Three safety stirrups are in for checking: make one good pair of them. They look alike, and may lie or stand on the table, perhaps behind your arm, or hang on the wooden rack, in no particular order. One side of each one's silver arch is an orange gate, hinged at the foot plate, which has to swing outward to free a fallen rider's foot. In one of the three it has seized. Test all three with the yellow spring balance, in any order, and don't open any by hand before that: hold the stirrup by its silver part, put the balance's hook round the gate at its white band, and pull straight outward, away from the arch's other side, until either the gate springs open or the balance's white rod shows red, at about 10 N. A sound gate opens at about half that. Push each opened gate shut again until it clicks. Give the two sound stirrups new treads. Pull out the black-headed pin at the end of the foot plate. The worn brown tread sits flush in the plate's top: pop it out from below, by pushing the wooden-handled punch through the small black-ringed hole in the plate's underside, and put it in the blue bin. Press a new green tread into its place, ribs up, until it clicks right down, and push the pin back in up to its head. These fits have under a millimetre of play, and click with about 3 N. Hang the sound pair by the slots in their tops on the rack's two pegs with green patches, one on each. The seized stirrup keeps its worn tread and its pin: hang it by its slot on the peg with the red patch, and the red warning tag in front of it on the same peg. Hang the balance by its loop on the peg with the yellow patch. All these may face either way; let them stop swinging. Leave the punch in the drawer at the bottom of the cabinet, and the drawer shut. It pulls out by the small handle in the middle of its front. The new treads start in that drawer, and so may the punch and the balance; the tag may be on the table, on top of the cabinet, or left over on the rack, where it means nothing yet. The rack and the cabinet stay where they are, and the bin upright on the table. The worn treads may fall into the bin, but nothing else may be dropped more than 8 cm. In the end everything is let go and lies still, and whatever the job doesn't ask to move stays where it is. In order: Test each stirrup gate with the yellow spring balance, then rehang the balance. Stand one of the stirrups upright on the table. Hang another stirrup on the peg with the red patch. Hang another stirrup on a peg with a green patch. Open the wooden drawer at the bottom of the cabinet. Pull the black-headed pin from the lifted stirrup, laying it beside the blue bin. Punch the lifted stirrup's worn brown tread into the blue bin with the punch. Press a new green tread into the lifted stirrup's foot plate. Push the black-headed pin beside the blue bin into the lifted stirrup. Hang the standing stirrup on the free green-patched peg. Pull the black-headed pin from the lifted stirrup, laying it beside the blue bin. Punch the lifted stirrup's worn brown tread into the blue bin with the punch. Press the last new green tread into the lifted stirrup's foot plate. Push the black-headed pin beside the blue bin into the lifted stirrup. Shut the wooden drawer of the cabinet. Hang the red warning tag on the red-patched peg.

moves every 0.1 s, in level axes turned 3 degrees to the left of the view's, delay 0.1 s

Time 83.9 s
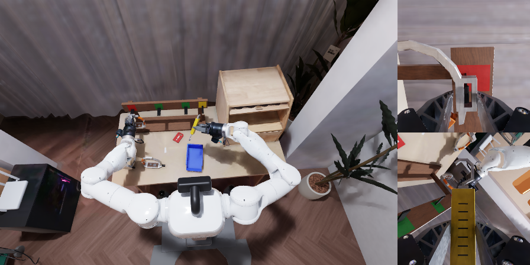C534 R496556345409523534460437434030e602553261 L395583388502501600501400501026e380533263

L500500507
L501500507
L501500507e507494512
L501500508e508493513
L502499507
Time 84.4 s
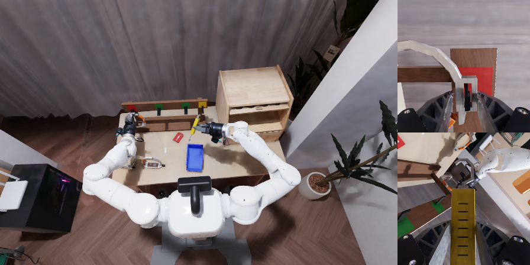C534 R496556345409523534460437434030e602553261 L395584391502501600501400501026e382532266

L499500506
L500500507
L501500507
L501500507
L501500508e507496510
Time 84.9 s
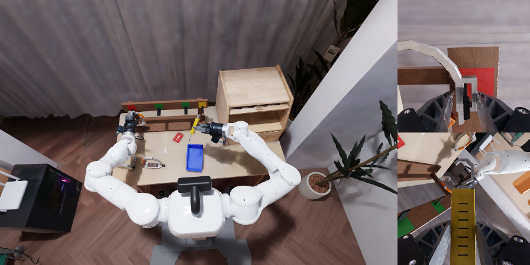C534 R496556345409523534460437434030e602553261 L395583395502501600502400501026e384531270

L501500507e507496510
L501499504
hold
hold
hold
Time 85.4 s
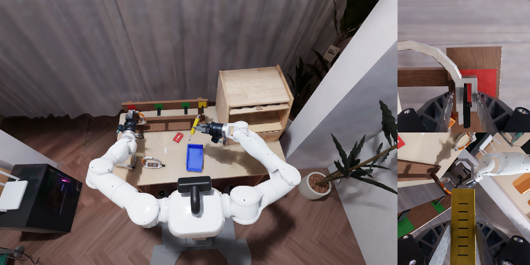C534 R496556345409523534460437434030e602553261 L395583397502501600502400501026e386531272

hold
L501503500
L501506500
L500506500500501500520
L500503500500501500520
L500501500500500501517
L501503499
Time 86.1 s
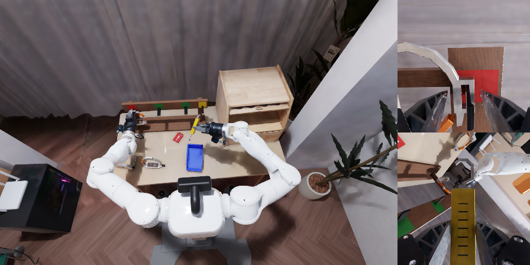C534 R496556345409523534460437434030e602553261 L395584397503500600501400500042e386531273

L501503499
L501503499
L501503499
L500502486
L499501474
L497501464497497494500
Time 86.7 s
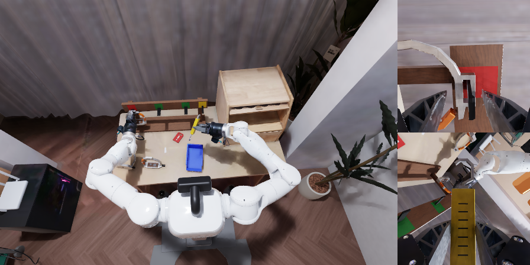C534 R496556345409523534460437434030e602553261 L395585394503501600502400501044e384531270

L499500461494495488500
L499504465487490475500
L499506471483485466500
L502507476484480463500
L500511478485477463500
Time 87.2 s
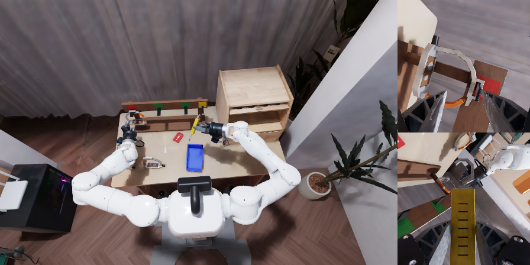C534 R496556345409523534460437434030e602553261 L392588376488524596462409517044e376527255

L499517482487475465500
L496519484489472467500
L496524485490469470500
L495526487491467472500
L494528488493464474500
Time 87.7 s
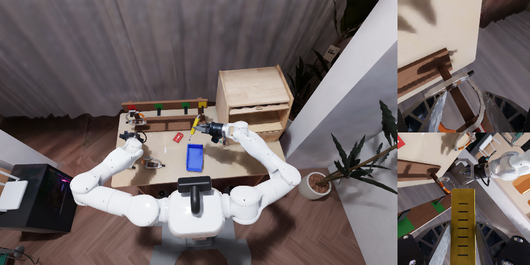C534 R496556345409523534460437434030e602553261 L389600366467558574412453498044e376528256

L492528488494462476500
L492530487495460480500
L490529488495458483500e517520527
L492530487496457486500e520524527
L491530485498455488500
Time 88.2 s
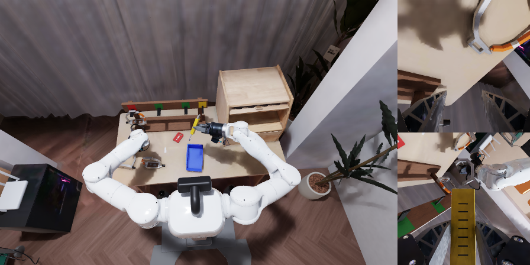C534 R496556345409523534460437434030e602553261 L385615359453580537424484437044e384533269

L494526485498460492500
L493521486498464496500
L495515490499473498500
L496511492499481499500
L497505495499490500500
